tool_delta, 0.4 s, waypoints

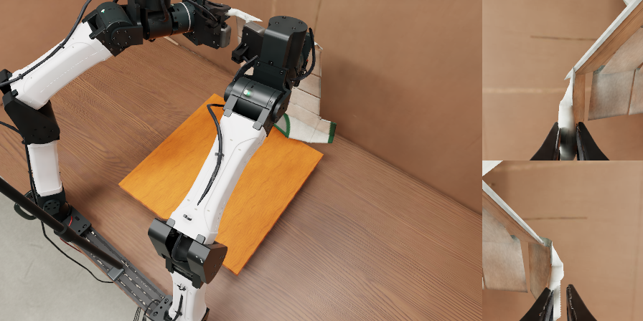R 116 423 553, 34 21 92, 13 -98 18, 11. L -37 438 668, 78 24 58, -14 97 -21, 11. Camera 917, 0 85 53, 100 0 0

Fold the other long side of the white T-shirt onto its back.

R483519546478499494489 L472471541524497510489
